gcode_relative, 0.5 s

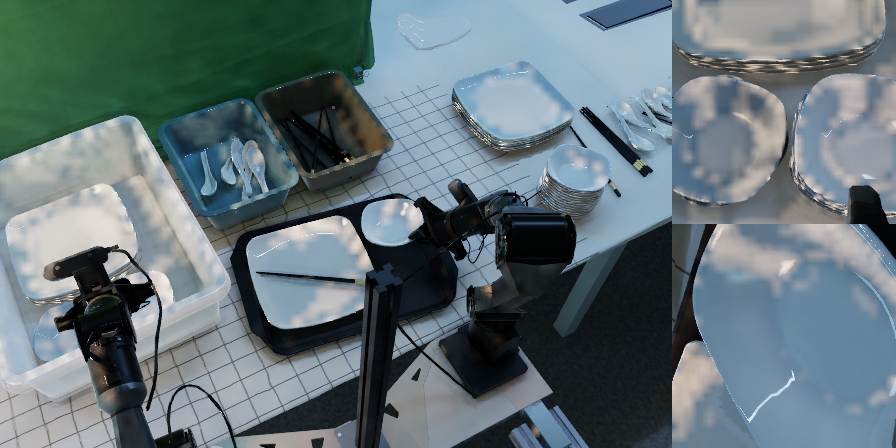R 227 -282 72, 53 34 -78, -71 -33 -63, 4. L 230 295 256, 72 0 -70, 1 -100 1, 29. Camera -410 213 1142, 55 -27 -79, -44 -90 0

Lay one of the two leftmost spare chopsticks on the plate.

T1 G91 G1 X0.3 Y-0.3 Z-15.1 A0.0 B0.0 C0.0 S0.0
T2 G91 G1 X0.0 Y0.4 Z0.0 A0.0 B0.0 C0.1 S29.7
